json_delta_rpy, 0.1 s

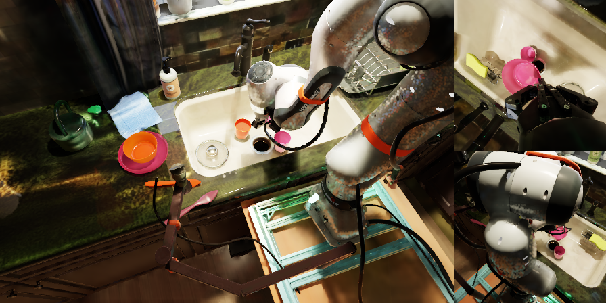R 348 126 19, 22 -23 -95, -56 77 -31, 4. Camera -244 431 825, 52 -13 -84, -25 -97 0

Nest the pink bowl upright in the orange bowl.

{"arm": {"position": {"x": -2.2, "y": 12.1, "z": 5.7}, "rotation": {"roll": 0.1, "pitch": 0.0, "yaw": 1.9}, "grip": 0.00}}
